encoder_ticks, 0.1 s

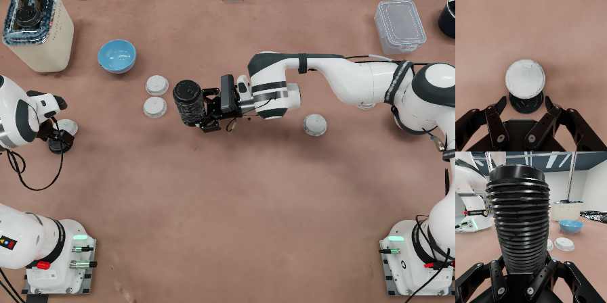R joints -6 95 79 -99 56 186 -151, 409 151 80, -1 97 -26, 100 1 -1, 84. L joints -22 7 29 -165 -11 169 33, 334 602 11, 0 0 -100, -24 -97 0, 89. Camera -97 15 1034, 36 1 -93, 0 -100 -1
1984,3129,2946,926,2688,4161,329,84,1801,2122,2384,173,1918,3975,2429,89

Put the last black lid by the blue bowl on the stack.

1984,3129,2946,926,2688,4161,329,73,1808,2128,2373,177,1903,3976,2440,89
